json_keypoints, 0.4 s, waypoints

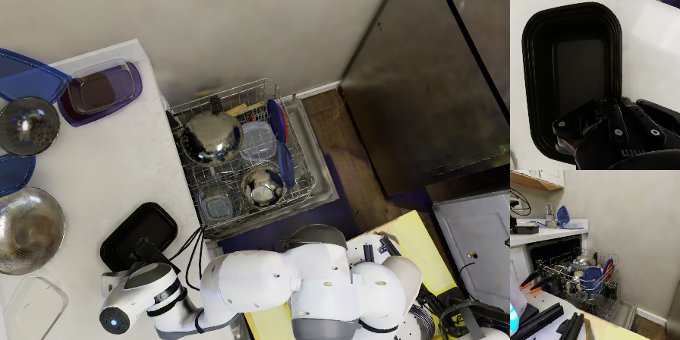R 352 535 27, 33 -10 -94, -90 -35 -27, 3. Camera 276 224 1160, 17 -8 -98, -41 -91 0
{"arm": {"points": [313.3, 546.5, 139.9, 362.8, 538.9, 30.3, 341.9, 530.7, 23.9]}}

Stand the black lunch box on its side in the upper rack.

{"arm": {"points": [349.0, 473.8, 223.9, 371.8, 476.8, 105.7, 352.1, 473.9, 103.5]}}
